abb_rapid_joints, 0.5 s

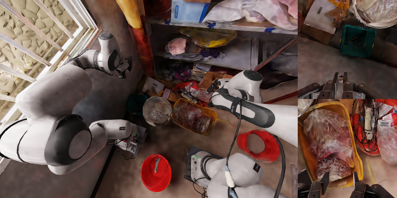R joints 63 -11 -58 -149 -9 140 -53, 419 -254 578, -4 7 -100, 90 -42 -7, 49. L joints 20 -23 -7 -143 7 120 81, 395 444 715, -4 14 -99, -95 -32 -1, 13. Camera 76 -5 1346, 28 27 -92, 34 -93 -17
T_ROB_R: MoveAbsJ [63.1,-11.2,-57.7,-148.7,-8.8,140.1,-52.6], vmax, fine, tool0;
T_ROB_R: g_MoveTo 49.1;
T_ROB_L: MoveAbsJ [20.4,-22.8,-6.6,-143.1,7.0,120.2,81.4], vmax, fine, tool0;
T_ROB_L: g_MoveTo 13.0;

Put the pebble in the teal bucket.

T_ROB_R: g_MoveTo 49.7;
T_ROB_L: MoveAbsJ [21.9,4.5,-3.7,-147.7,3.5,151.8,52.8], vmax, fine, tool0;
T_ROB_L: g_MoveTo 0.0;
